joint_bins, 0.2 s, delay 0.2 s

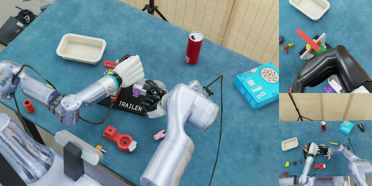R joints 94 -91 -14 -50 -157 33 -92, 468 56 130, 68 73 1, 0 1 -100, 42, tips -25 91 118, -43 123 140, -31 76 72, -48 78 65, -63 79 55. L joints -42 -110 -39 -108 32 74 -213, 451 142 169, 29 43 -86, 85 -52 2, 31, tips 10 94 115, 31 118 140, 28 79 84, 44 75 72, 59 76 62. Camera -125 -304 1135, 46 31 -83, 55 -83 0

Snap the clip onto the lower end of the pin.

109 161 142 81 123 109 97 121 128 128 128 128 128 128 128 128 128 128 128 128 128 128 128 128 128 128 128 128 128 128 93 128 128 128 128 128 128 128 128 128 128 128 128 128 128 128
